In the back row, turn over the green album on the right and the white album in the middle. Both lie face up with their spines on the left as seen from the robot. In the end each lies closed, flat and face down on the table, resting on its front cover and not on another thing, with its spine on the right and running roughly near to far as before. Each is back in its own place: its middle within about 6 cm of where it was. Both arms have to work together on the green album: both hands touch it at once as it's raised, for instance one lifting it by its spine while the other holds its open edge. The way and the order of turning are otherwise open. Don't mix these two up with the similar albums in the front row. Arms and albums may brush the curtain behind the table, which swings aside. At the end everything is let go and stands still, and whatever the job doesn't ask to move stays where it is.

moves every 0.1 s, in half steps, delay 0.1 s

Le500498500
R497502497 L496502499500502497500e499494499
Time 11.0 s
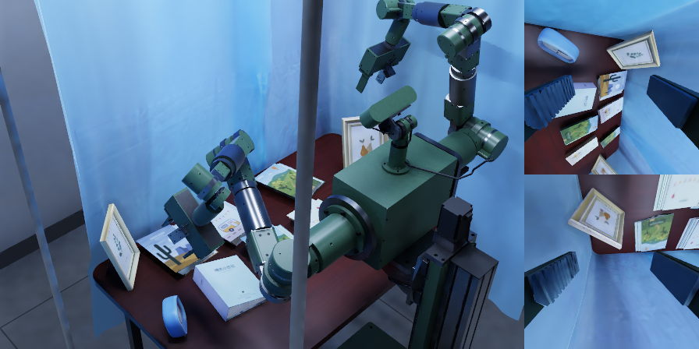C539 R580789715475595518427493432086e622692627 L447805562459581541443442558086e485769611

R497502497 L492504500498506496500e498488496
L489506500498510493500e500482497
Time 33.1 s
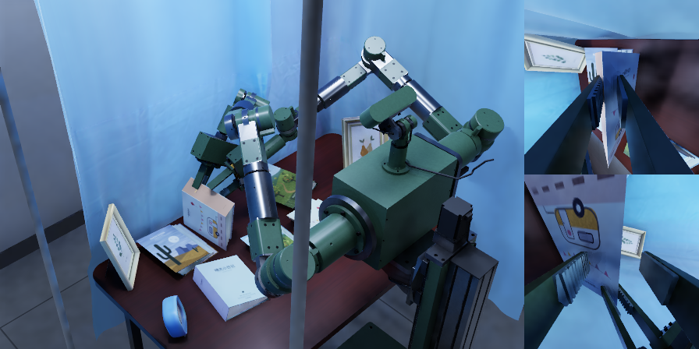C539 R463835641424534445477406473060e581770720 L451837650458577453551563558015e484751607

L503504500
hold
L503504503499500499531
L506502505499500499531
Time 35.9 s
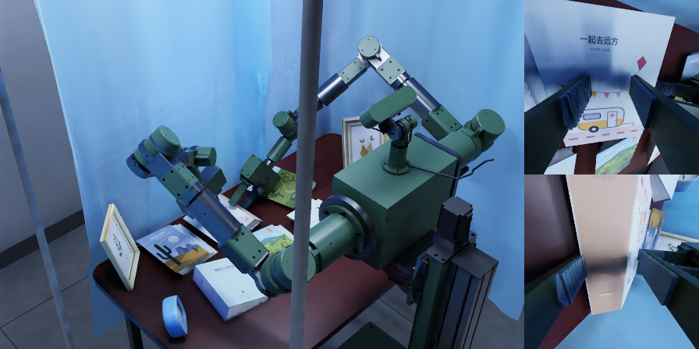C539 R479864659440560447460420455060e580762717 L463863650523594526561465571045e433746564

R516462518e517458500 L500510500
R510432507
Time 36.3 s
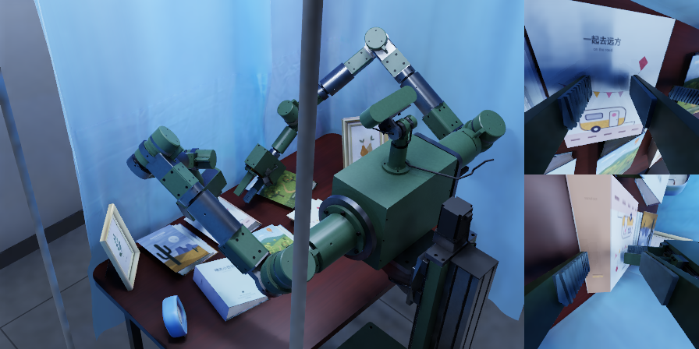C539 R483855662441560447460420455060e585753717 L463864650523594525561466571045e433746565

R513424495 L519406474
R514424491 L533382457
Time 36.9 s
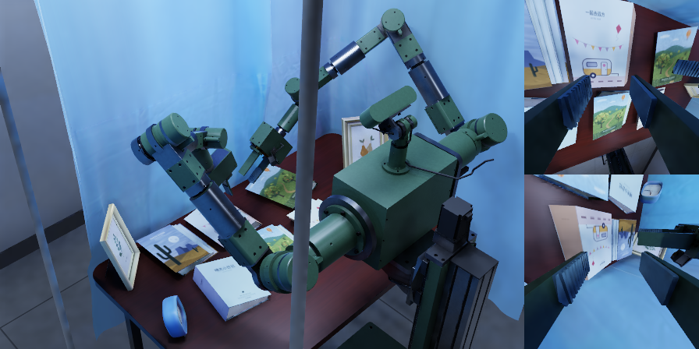C539 R487834659440560447460420455060e592735712 L472837637523594525562466571045e440724550

R503484497 L512480484
R501496501 L503494497
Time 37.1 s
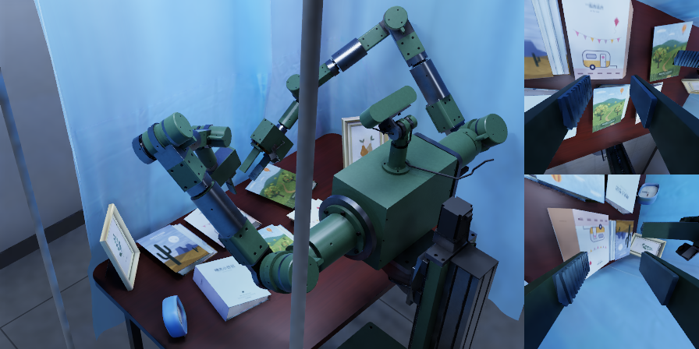C539 R488832659440560447460420455060e593732711 L474833634523594525562466571045e441721546

hold
hold
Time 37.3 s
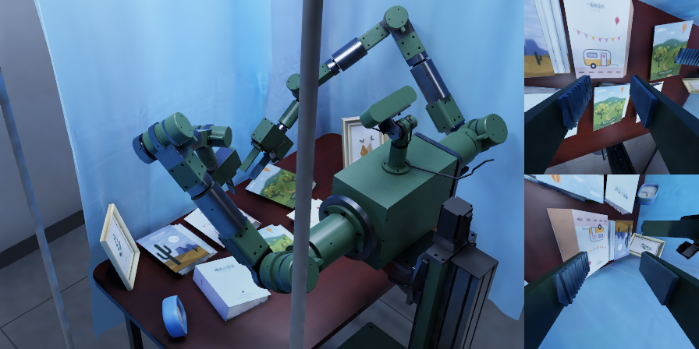C539 R488831659440560447460420455060e593732711 L475833633523594525562466571045e442720546

hold
hold
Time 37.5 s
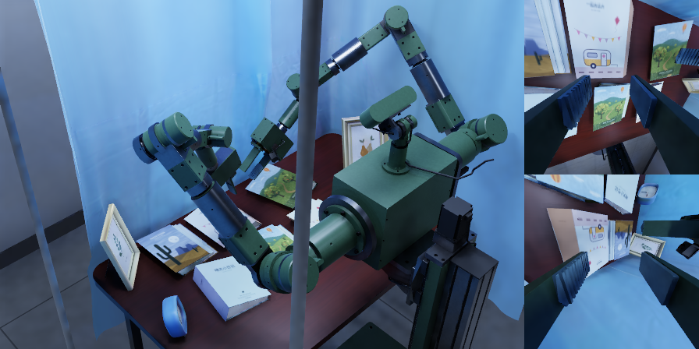C539 R488831659440560447460420455060e593732711 L475833633523594525562466571045e442720546

hold
hold
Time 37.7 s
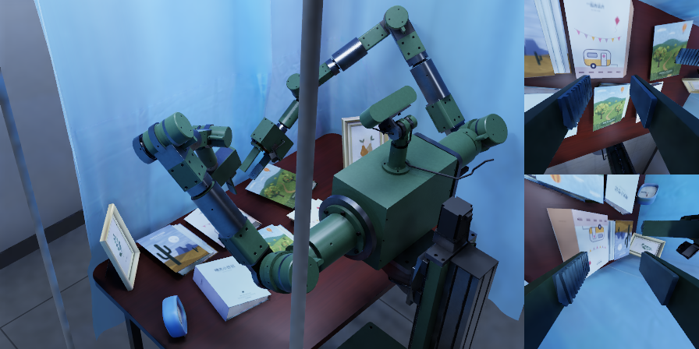C539 R488831659440560447460420455060e593732711 L475833633523594525562466571045e442720546

hold
hold
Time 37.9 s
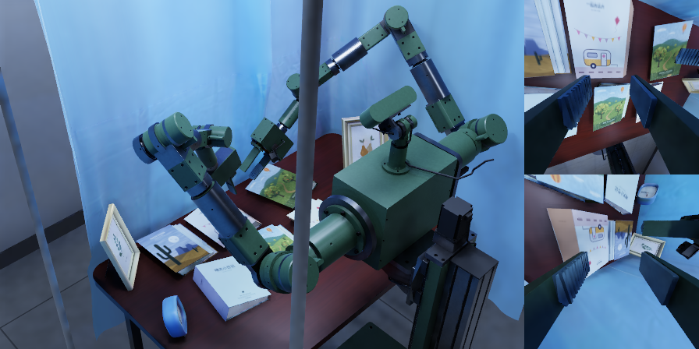C539 R488831659440560447460420455060e593732711 L475833633523594525562466571045e442720546

hold
hold
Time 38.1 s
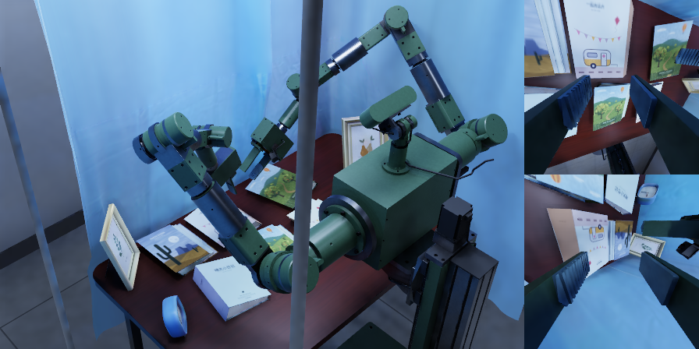C539 R488831659440560447460420455060e593732711 L475833633523594525562466571045e442720546

hold
hold
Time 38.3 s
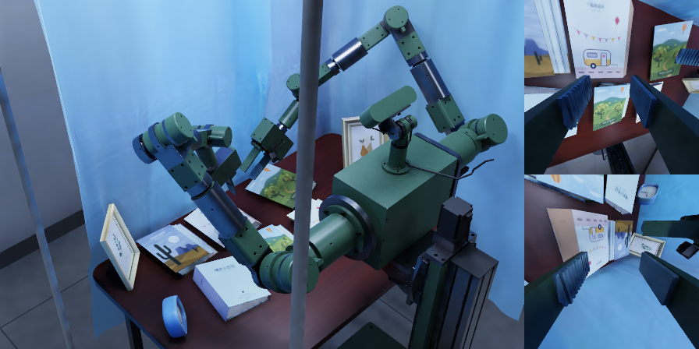C539 R488831659440560447460420455060e593732711 L475833633523594525562466571045e442720546

done
